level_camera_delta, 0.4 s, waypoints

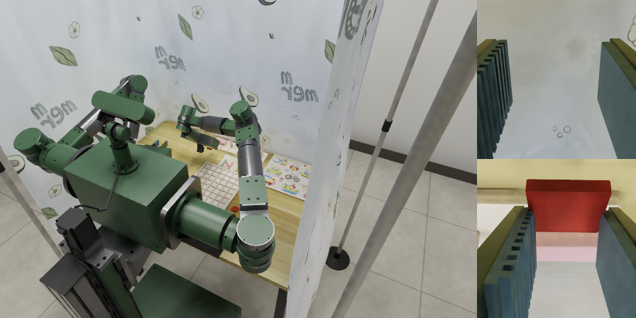R -133 934 1147, 29 76 58, -89 0 45, 23. L -345 886 1098, 17 27 95, -98 0 17, 33. Camera 997, 0 67 75, 100 0 0

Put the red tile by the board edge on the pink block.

R503505503499500501477 L500500500500500500499
